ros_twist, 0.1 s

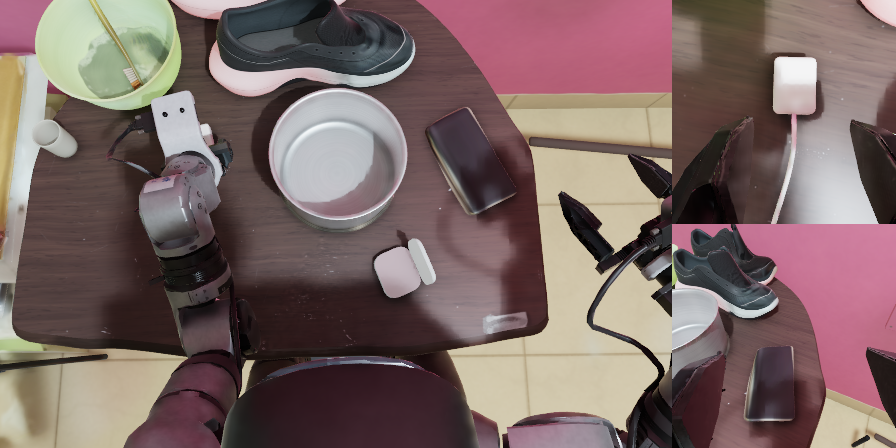R 236 -273 209, 87 39 -29, 40 -91 -2, 80. L 363 173 50, 55 9 -83, 18 -98 0, 53. Camera 111 12 743, 19 -2 -98, -9 -100 0

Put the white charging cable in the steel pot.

right_twist: {linear: {x: 0.000, y: 0.000, z: 0.000}, angular: {x: 0.00, y: 0.00, z: 0.00}}
right_gripper: {position: 0.080}
left_twist: {linear: {x: 0.060, y: 0.018, z: -0.061}, angular: {x: -0.01, y: 0.00, z: -0.08}}
left_gripper: {position: 0.052}
